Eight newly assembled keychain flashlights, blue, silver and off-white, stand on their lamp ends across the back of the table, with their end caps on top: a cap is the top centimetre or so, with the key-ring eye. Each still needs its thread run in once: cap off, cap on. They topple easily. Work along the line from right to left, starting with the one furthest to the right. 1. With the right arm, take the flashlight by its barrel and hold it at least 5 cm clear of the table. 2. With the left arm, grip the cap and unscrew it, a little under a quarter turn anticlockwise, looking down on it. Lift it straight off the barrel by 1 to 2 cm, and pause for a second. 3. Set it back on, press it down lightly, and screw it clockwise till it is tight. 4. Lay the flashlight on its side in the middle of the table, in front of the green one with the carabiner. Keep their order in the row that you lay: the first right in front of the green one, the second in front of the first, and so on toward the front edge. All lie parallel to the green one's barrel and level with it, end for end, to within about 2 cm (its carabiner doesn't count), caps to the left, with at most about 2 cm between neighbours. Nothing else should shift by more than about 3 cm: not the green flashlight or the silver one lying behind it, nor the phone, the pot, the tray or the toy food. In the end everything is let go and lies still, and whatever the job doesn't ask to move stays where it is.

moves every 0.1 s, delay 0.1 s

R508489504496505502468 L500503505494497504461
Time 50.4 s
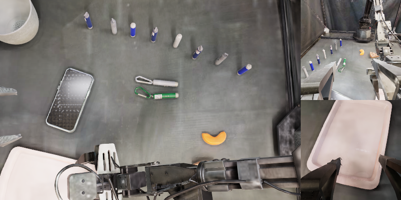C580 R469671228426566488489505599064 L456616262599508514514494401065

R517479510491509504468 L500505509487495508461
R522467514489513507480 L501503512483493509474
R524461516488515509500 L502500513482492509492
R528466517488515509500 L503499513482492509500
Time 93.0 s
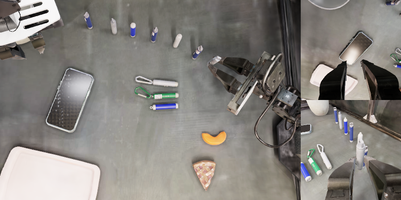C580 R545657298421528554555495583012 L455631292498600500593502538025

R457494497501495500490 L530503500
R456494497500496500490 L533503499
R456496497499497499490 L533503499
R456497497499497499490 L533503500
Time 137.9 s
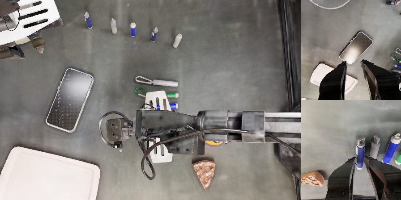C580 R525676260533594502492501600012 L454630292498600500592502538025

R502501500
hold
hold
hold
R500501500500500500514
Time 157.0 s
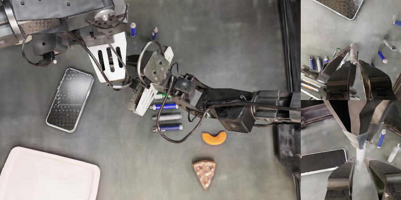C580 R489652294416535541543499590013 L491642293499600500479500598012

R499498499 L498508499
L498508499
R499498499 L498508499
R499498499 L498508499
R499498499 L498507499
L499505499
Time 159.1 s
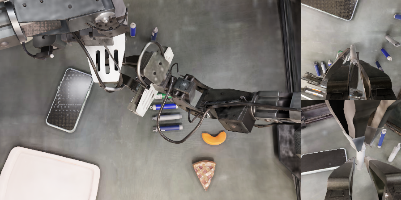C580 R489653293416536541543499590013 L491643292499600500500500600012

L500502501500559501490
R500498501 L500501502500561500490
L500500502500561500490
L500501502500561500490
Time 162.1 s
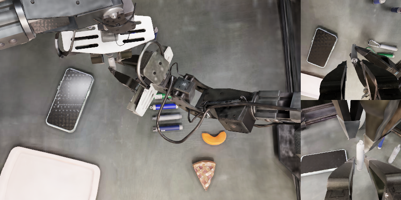C580 R489652293415535541543499590013 L489640292497600500598503520024

R506503493497497495490 L471482501500494499500
R511505486494495490490 L463488500500494499500
R513505484493494489490 L461489500500494499500
R514504484493494489490 L460490501500493499500
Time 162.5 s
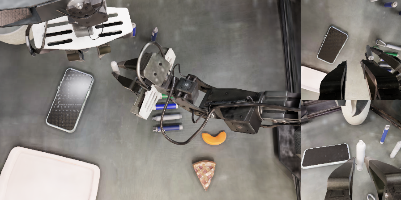C580 R491653290417542536540500592013 L479635292497600500597502525024

R516506483493494488490 L458492501500492500500
R516506485493494488490 L460492500500493500500
R516506485494494488490 L459493499500493500500
R516507485494494487490 L458493499500493500500
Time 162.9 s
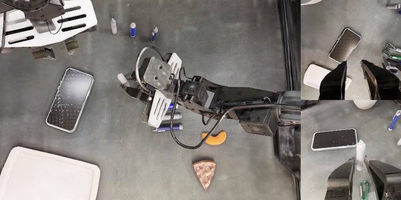C580 R496654283421556525532503595013 L466632292498600500595502532024

R516507486494495487490 L460494500500493500500
R518507483494494485490 L474497500500496500500
R520507480494493483490 L487500500
R519506479494492481490 L495502499
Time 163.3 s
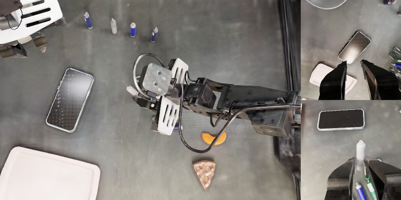C580 R503658277431571514525505597013 L456629292499600501593501537024

R517504478495491481490 L497502499
R516503475495490481490 L497502499
R517503474496490480490 L497501500
R516503475497490480490
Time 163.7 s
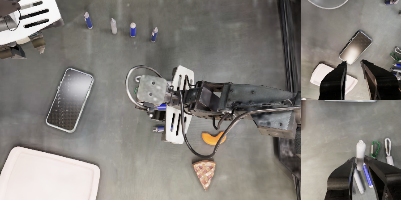C580 R511660269450587503516506598013 L455630292498600500593501537024

R515503476498491480490
R515504478499491480490
R515507478499491479490
R515509479500491478490
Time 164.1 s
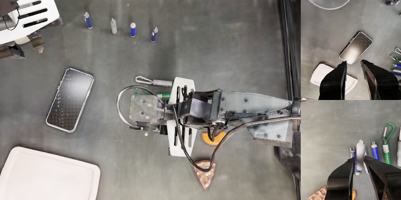C580 R518661261472596497506505600013 L454630292498600500593502538024

R514511480501492478490
R512513482501492477490
R511516484501493477490
R508519488502494477490
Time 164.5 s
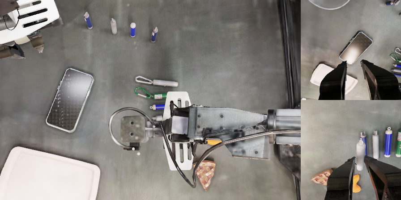C580 R524664255499600496497504600013 L454630292498600500593502538024

R506520492503495478490
R502515494502497485490
R501513496502498488490
R499512499502498489490
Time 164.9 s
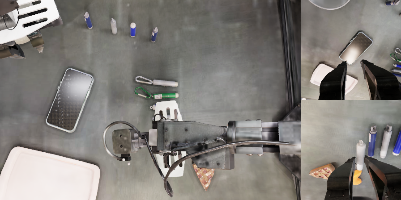C580 R526670253521598499493502600013 L454630292498600500593502538024

R499512498502498489490
R499512497502499490490
R498508498501499494490
R498508498501499497490
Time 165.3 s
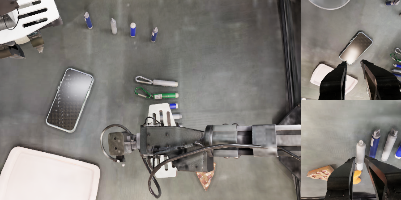C580 R526673253532595502492501600013 L454630292498600500593502538024

R498509498
R498510498
R498509498
R499507498
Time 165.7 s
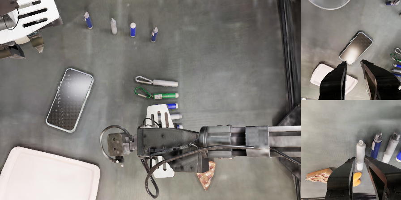C580 R526675253533594502491501600013 L454630292498600500593502538024

R500505498
R500504498
R500504498
R501504498
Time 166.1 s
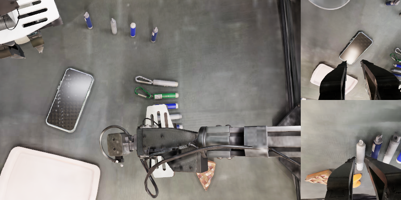C580 R526676253533594502491501600013 L454630292498600500593502538024

R500502498
hold
hold
hold
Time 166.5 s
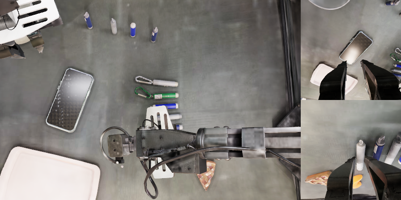C580 R526677252534594503491500600013 L454630292498600500593502538024

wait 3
R499500500500500500514
R500501500500500500506
R500489500499501506500
R499476500499501511500
R499471503500501518500
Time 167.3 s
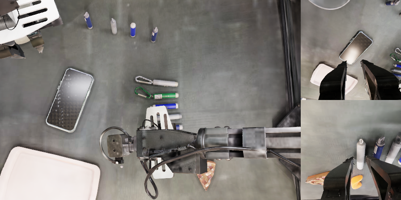C580 R526675252531595502491501600019 L454630292498600500593502538024

R500473506500502522500
R500478511500504523500
R500481516500506523500
R501486523500508522500
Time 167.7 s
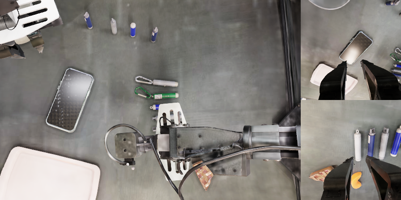C580 R525667253507600502492499600019 L454630292498600500593502538024

R501490528500510521500
R501495530501510521500
R501499532501511521500
R501500532502511521500
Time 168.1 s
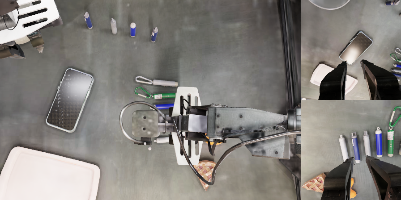C580 R524664261481598503502498600019 L454630292498600500593502538024

R502501533502512521500
R502502534503512521500
R502502535504512520500
R502502536504511520500
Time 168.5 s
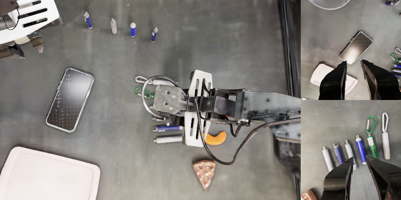C580 R523664271458590509515497599019 L454630292498600500593502538024

R503502537505511520500
R503502539505512520500
R503502539506512519500
R504504540506512519500
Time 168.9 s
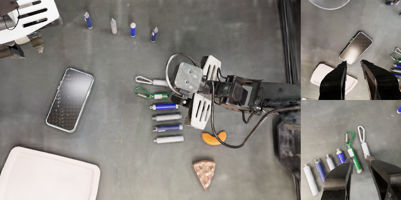C580 R522663283438576520528497596019 L454630292498600500593502538024

R505506540506512518500
R506507540507511517500
R506507538507511516500
R507507528505508511500
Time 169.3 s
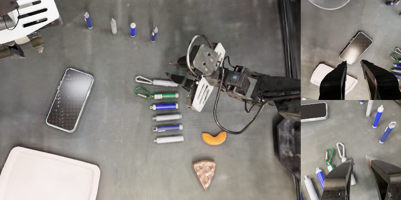C580 R522663296426558534541498591019 L454630292498600500593502538024

R507505523504507509500
R507505522504506508500
R507506520503506507500
R508507518503505506500
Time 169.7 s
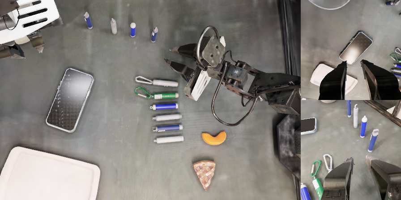C580 R521663303422547542546498589019 L454630292498600500593502538024

R507506514502504504500
R507505512502504503500
R507505511501504503500
R507504511502503504500
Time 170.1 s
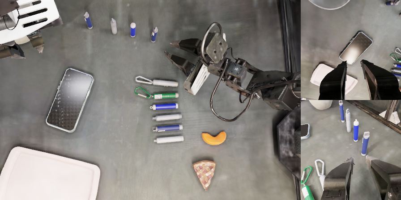C580 R522664308421540547550499586019 L454630292498600500593502538024

R506503512502503504500
R505503511502503503500
R505503508501503502500
R504502505
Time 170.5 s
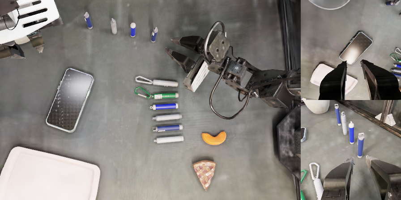C580 R522664311421535549552499585019 L454630292498600500593502538024

R505502505
R505503503
R504501504
R504501504
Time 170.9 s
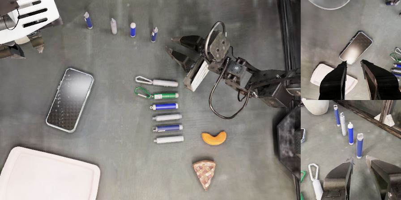C580 R522664311421535550553499585019 L454630292498600500593502538024

R504503503
R503502502
R502501500
hold
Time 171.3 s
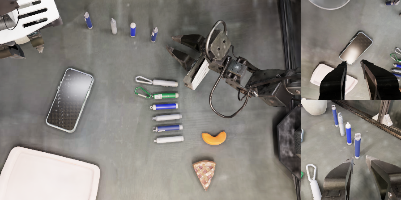C580 R523664312421534551554499584019 L454630292498600500593502538024

hold
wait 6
R492506505500500500513
R486510509500500500514
R484510509500499500509
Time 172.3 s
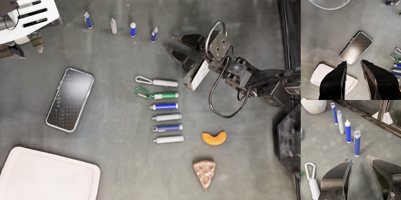C580 R523666312421535551554499584027 L454630292498600500593502538024

R484506510
R484503510
R485503508
R487502507
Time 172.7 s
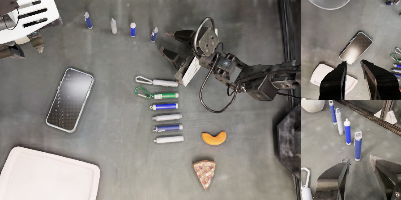C580 R518669315421536551554499584032 L454630292498600500593502538024

R489501505
R490499505
R490499505
R489499506
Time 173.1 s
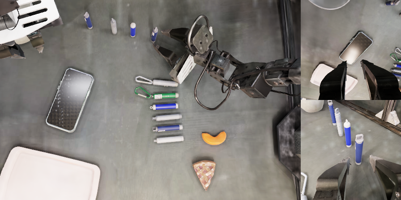C580 R516670317421536551554499584032 L454630292498600500593502538024

R490499505
R493498503
R494497502
R495497502
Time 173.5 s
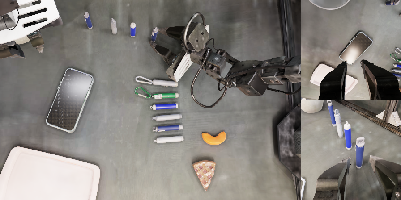C580 R514671318421536550554499584032 L454630292498600500593502538024

R495498501
R496497501
R496497501
R497498501
R498498500
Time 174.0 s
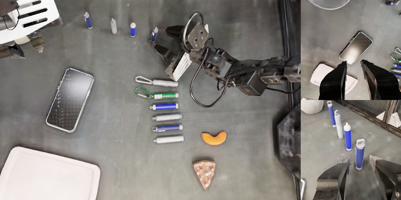C580 R514670318421535551554499584032 L454630292498600500593502538024

hold
hold
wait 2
R499499500500500500468
R499500500500501500468
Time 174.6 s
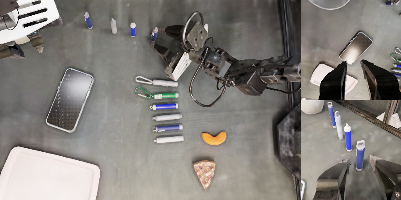C580 R513670318421535550554499584032 L454630292498600500593502538024

R499500499500500500481
R499499499500500500489
R499500499500500500489
R499499499500500500489
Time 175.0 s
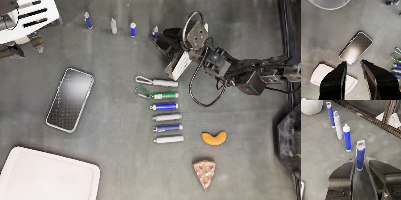C580 R513670319422535551554499584011 L454630292498600500593502538024

R499493498
R499486498501500500490
R494472494503500502490 L515501499
R490462489504500503490 L530503499
R492469489503499502490 L530503499
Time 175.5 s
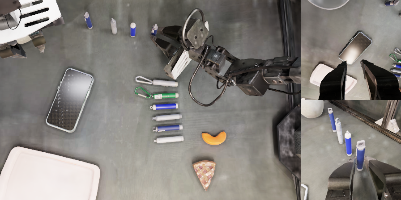C580 R512665318422534552555498584011 L456630292498600500592502538024

R486478482501498501490 L530503499
R481484477500497500490 L531503500
R475483473500496500490 L533504500
R471483470500495501490 L534504499
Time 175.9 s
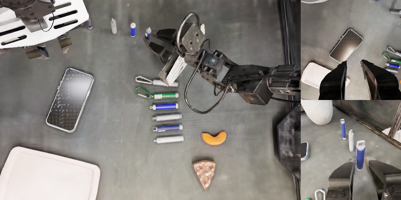C580 R507659312420534550553497585011 L466632292498600500592502538024

R471485471500495501490 L535504498
R471486472499495500490 L534503499
R472487473499496500490 L532504499
R475487475499496501490 L528503499
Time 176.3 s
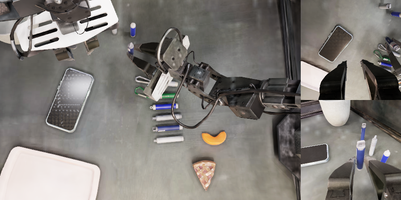C580 R497656302418535545547497588011 L477634293498600500593502538024

R479488479499497502490 L524503499
R483490483499497501490 L520502499
R486492487 L517502498
R490493491 L512500498
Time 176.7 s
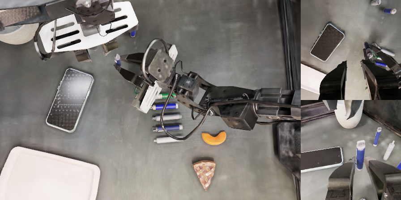C580 R491653295416536542544498590011 L484636293497600500593502538024

R494496495 L511500499
R497497498 L512500499
R498497499 L512501498
R498498499 L512500498
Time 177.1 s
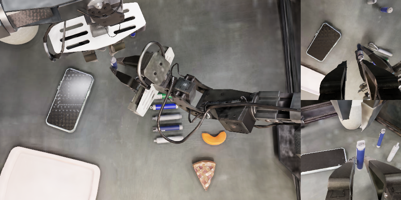C580 R489653293416536541544499590011 L487637293497600500593502538024

R498498499 L512500498
R498498499 L511500498
R498498499 L509499498
L506498498
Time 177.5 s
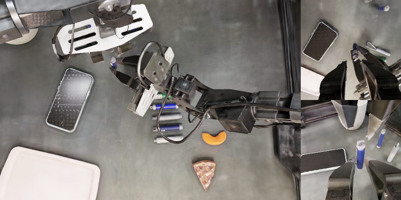C580 R489652293416535541544499590011 L490638293497600500593502538024

L504497498
L504497498
L504497499
L504497498
L502498498
